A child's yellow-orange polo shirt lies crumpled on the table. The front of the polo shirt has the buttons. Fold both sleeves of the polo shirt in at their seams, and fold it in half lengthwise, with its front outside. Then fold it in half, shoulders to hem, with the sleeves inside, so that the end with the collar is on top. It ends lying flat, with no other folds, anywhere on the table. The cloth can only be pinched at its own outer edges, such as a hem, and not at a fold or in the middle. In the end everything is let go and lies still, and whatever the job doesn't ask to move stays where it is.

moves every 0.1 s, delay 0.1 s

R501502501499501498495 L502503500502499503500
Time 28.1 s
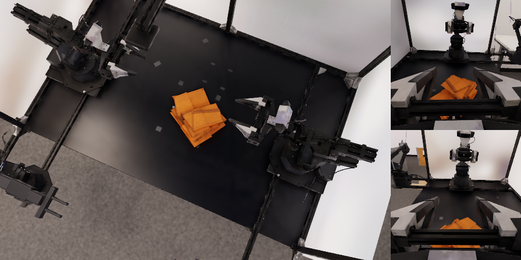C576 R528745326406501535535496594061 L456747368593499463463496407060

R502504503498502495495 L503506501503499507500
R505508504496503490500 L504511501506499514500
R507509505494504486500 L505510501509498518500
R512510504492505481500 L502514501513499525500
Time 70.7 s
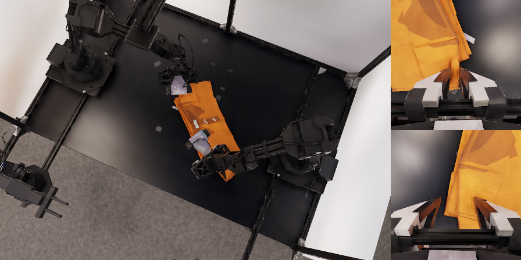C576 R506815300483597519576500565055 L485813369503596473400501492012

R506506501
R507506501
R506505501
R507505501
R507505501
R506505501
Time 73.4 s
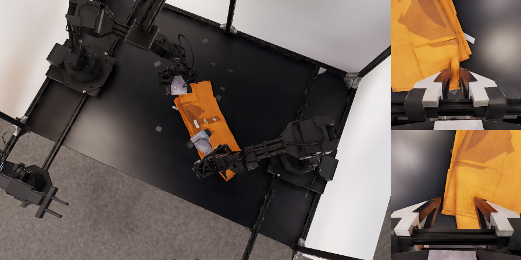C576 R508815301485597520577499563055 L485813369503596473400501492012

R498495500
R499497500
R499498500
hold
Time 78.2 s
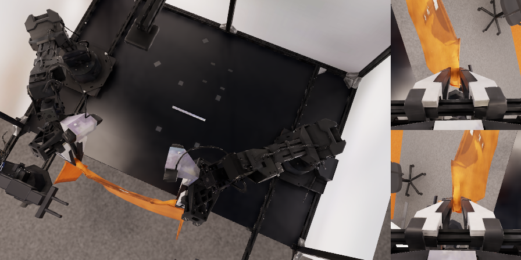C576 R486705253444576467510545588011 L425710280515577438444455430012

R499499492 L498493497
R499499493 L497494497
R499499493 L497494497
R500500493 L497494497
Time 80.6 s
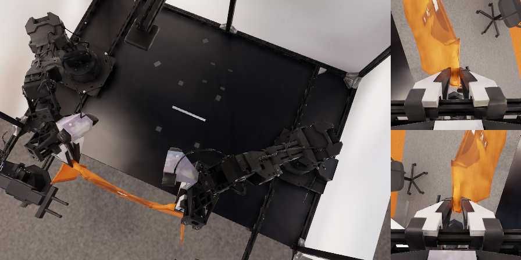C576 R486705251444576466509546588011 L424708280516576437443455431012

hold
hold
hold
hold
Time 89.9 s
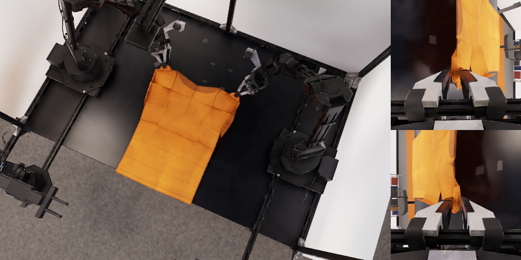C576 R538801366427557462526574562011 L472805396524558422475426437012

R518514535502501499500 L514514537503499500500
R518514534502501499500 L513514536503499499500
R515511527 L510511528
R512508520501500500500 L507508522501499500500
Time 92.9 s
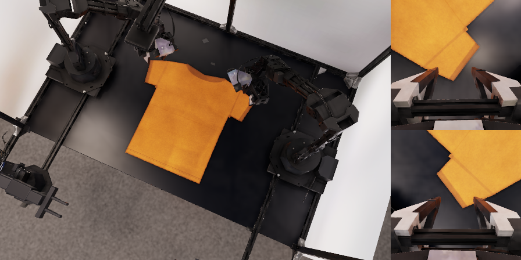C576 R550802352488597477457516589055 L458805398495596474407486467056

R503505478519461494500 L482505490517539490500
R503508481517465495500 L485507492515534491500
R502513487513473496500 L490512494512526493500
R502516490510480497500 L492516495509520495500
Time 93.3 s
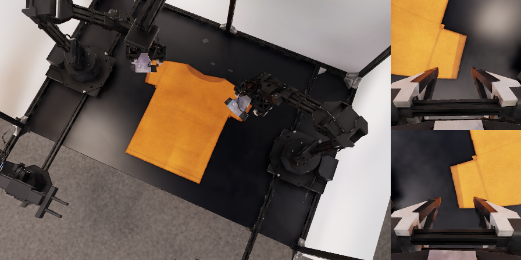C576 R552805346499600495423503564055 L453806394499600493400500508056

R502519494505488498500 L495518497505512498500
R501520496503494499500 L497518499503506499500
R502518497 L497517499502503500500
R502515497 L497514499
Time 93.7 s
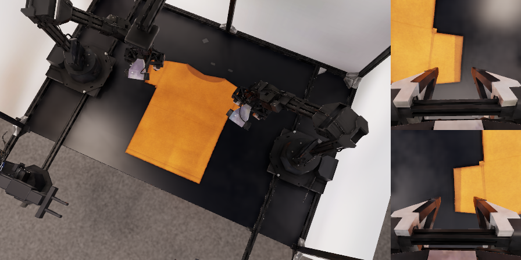C576 R553810346500600501417499556055 L452811394502600497402502517056

R502510496 L497509498
R502508495 L497506498
R502506496 L496505498
R502505496 L496505498
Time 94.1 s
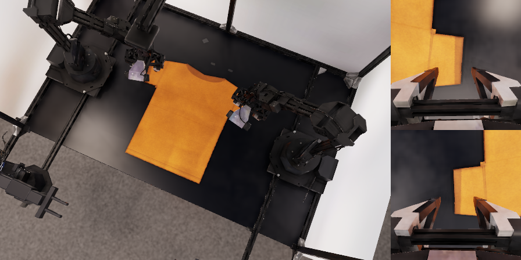C576 R553812346500600501417499556055 L452812394502600498402503518056

R502505496 L496504498
R502505496 L496504498
R501504497 L498503499
R500502498 L499502500
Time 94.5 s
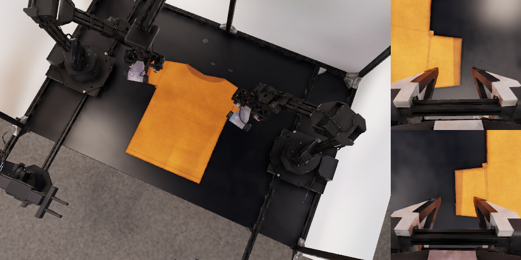C576 R553812345501600500417500555055 L452813393501600498402502519056

hold
hold
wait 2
R501505502 L499504500
R502509503 L497509500499502500500
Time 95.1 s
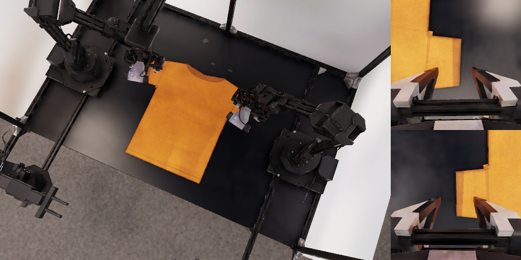C576 R553813345501600500417501555055 L452814394501600498402502519056

R503514504 L495514500
R504517505 L495518501500503500500
R504517505 L497517501
R503515503 L498515501
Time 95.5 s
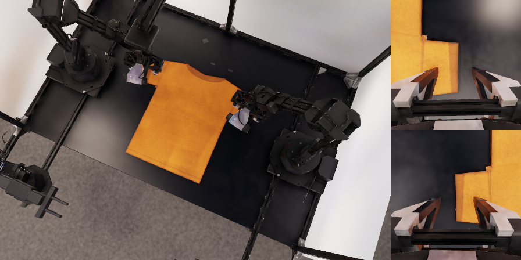C576 R554819345501600500417501556055 L450819393501600498402502522056

R502511502 L499511501
R502508502 L498509501
R503506502 L498508501
R503506501 L497507502
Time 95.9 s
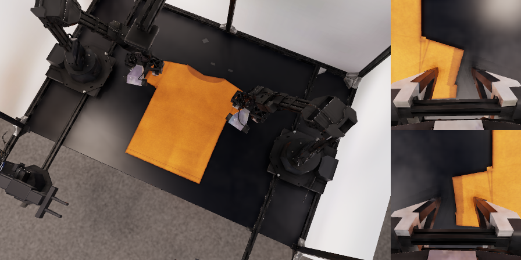C576 R553820346500600501417500556055 L451820393504600498403504523055

R503505500 L496507502
R504505501 L496507502
R504505500 L495507502
R504505500 L495507502
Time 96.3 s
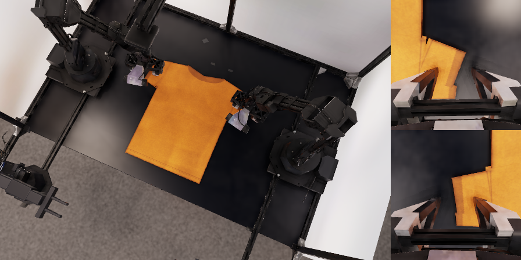C576 R553820346500600502417499555055 L452820393505600498403505523055

R504505500 L495507502500499503500
R504505500 L494507502500499503500
R505505500 L494507502500499503500
R505505500 L494507502500499503500
R505505499 L494507502500499503500
R505505499 L494507502500499503500
R505505499 L494507502500499503500
R505500499498500498460 L494500502500499504460
R505494499498500498460 L494494502500499504460
R507495498498500498460 L493495502500500504460
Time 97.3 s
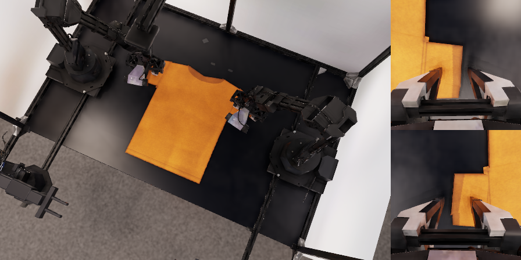C576 R553820346500600501417500555023 L451820393503600498403503523024

R505497499499500499477 L495497502500500502477
R502497502500500500488 L499497502500499500488
R502497502500500500488 L500498501500499500489
R501497502500500500488 L500498501500500499489
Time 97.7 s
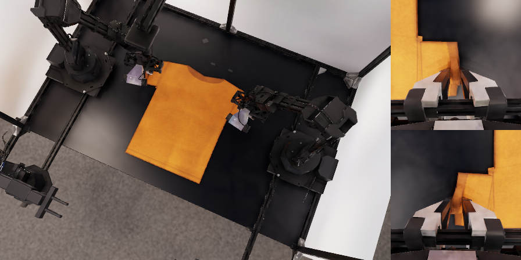C576 R554820345502600499417502555013 L450820393500600498403501522013

R501497503 L500498501
R500497503 L501498501
R500498503
hold
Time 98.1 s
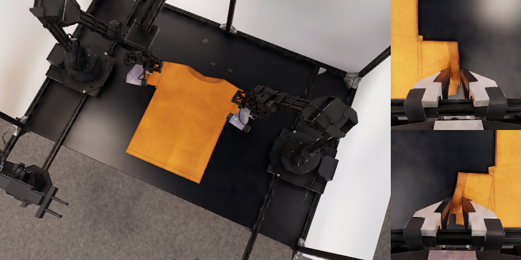C576 R554819346502600499417502555013 L450820393501600498403501522012

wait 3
L500495500501500502490
L501489500503500504490
L506478498507500508490
L512470496510501510490
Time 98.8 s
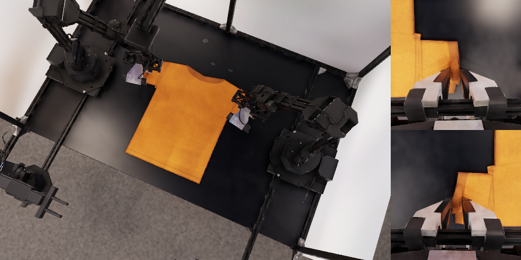C576 R554819346502600500417502555013 L449817394495600502402495521012

L516466492511504512490
L518467491511505513490
L522471489512505514490
L525473488512505515490
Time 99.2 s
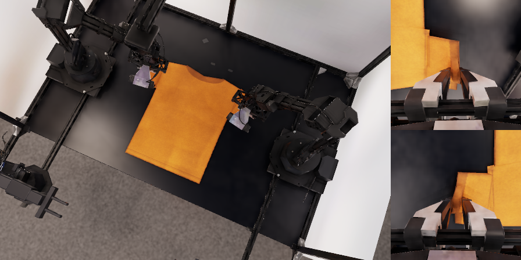C576 R554819346502600500417502555013 L454806392480597516406476524012

L528479486511506516490
L531482485510507516490
L533490484509507517490
L534496483508508518490
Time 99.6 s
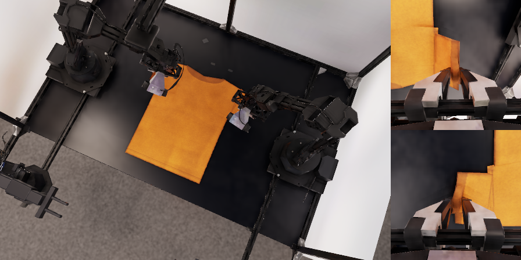C576 R554819346502600500417502555013 L463801388462588529415454526012

L533504483507508518490
L531509483506507518490
L528514485505506517490
L525517486504506516490
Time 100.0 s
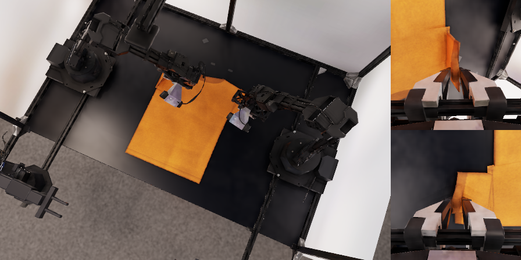C576 R554819346502600500417502555013 L473805384445574539431433527012

L519515489503505512490
L513511491502504509490
L508503493500502504490
L505498494
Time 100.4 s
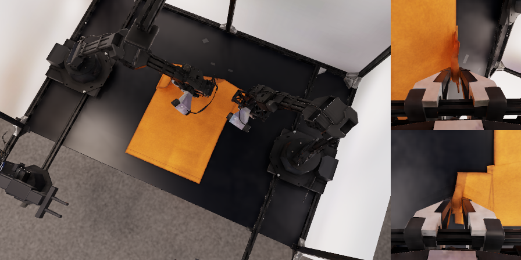C576 R554819346502600500417502555013 L477811382437564543441424527012

L504496495
L504495496
L504495496
L503496496
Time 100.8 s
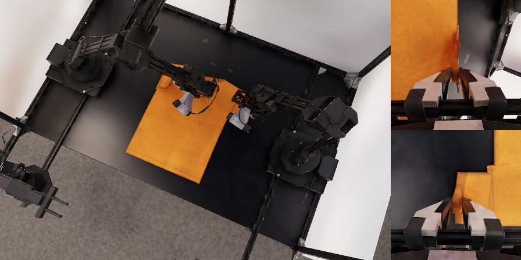C576 R554819346502600500417502555013 L478811382437564543441424528012

L502497496
L501497497
L501498498
hold
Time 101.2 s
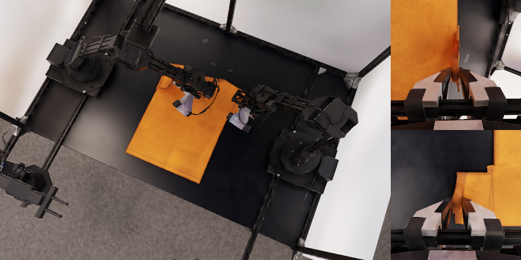C576 R554819346502600500417502555013 L478811381437565544441424528012

hold
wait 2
L503493497499500498540
L507487495498500496540
R500496500500500497490 L509474492497498491535
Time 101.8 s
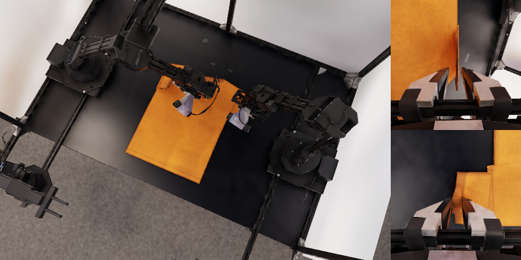C576 R554819346502600500417502555013 L479810380438565543441425529040

R498490500500500495490 L510463490496496485515
R496480501500499489490 L506451488497491477500
R492472501500498485490 L503445487498487471500
R488468502499496483490 L492447489498481466500
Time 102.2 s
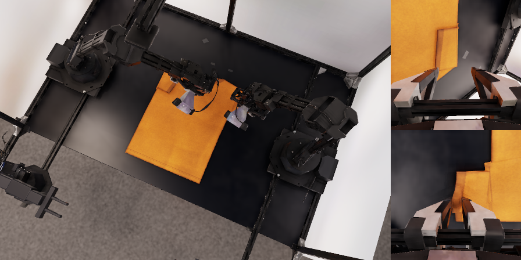C576 R553813347512599499418510556013 L482795376452580536422442524055

R486469503499495481490 L485452490497478463500
R482473506498494480490 L478457492494474463500
R478475507497494479490 L475461492492472463500
R474480509496493479490 L471467493489470466500
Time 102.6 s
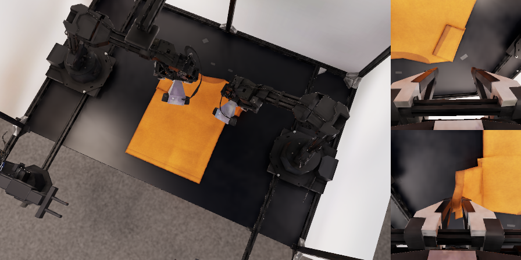C576 R547802349534594498419531550013 L476778373485596522401485497055

R472485509495492479490 L470471492486469467500
R470493510494492480490 L468476492482469469500
R469497511493491481490 L467480493479469471500
R470505511491491481490 L467485494476469474500
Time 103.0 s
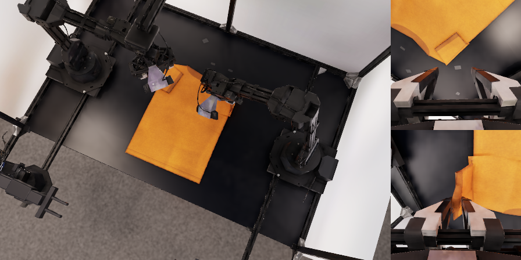C576 R537798354556583495425553541012 L465766371520598502411519458055

R471510510490491482490 L467489495474469476500
R475516508490492483490 L468495495471471479500
R477519506490493484490 L469498496469472480500
R483516504492495488490 L475502497471476484500
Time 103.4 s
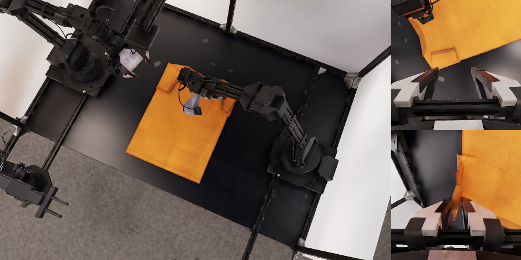C576 R528803358572568491435572526012 L452760370551585483441519421055

R488511502494496491490 L479504496474481487500
R493503501497497496490 L487507497481487492500
R496498499499498498490 L492508498487491496500
R497496498 L498509499494495499500
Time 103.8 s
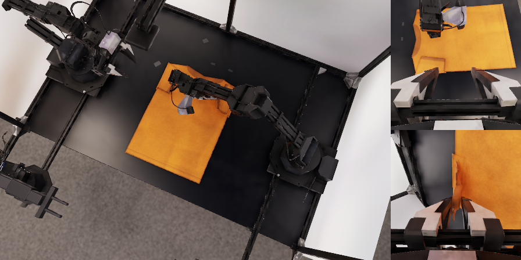C576 R525807360577563489440577521012 L445759370566570472459503409055

R498496498 L501509499498497501500
R498496498 L503509499
R498495498 L504509499
R498496498 L504509499
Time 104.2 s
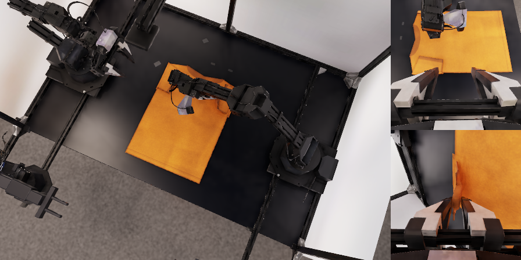C576 R525807359578562490441578520012 L444759370567569472460501408055

R499497498 L504509499
R500498500 L503507499
R500498500 L502505499
R500498500 L501502500
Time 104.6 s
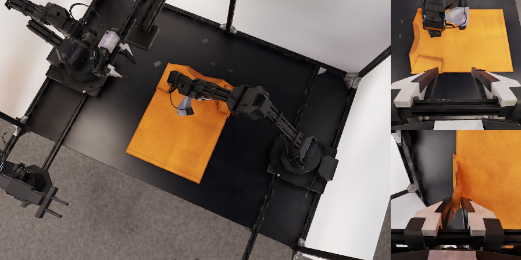C576 R524806359578562490441578520012 L445761370566570473461501408055

R500498500
R500498500
hold
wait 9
R496495500500500502540 L496493501
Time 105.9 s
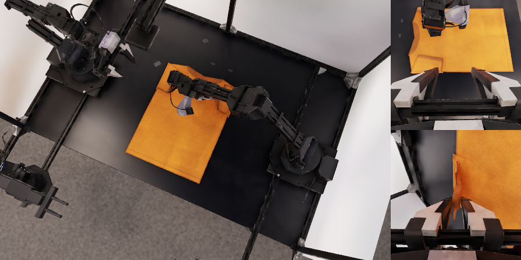C576 R524806359578562491440578520012 L445761370566570473461501408055

R493490501500500504540 L492487503
R483485503502500508535 L483473507
R475481504505499511515 L476461510
R462485506510499517500 L471455512
